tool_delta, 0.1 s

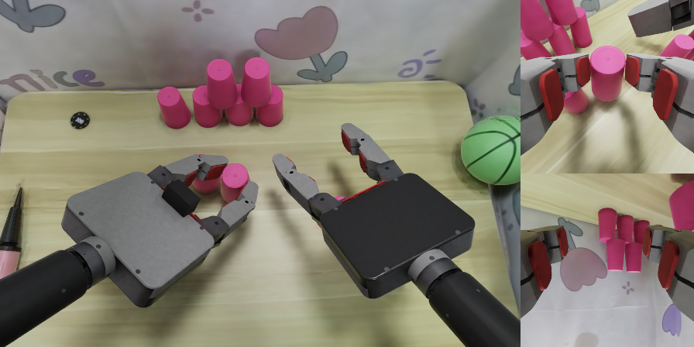R 105 562 221, -33 59 74, -91 1 -42, 106. L -26 581 175, 50 68 54, 73 0 -68, 44. Camera 707, 3 95 30, 100 -3 0

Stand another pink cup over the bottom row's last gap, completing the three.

R549484455510500508499 L548464478497501503499
